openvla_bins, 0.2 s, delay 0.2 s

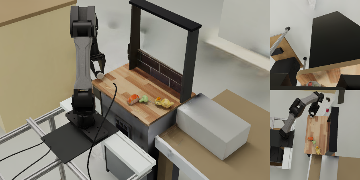R -168 -73 1558, 13 92 37, 92 -25 30, 29. Camera 927, 0 -79 -61

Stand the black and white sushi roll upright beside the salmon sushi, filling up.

137 132 125 152 168 127 0
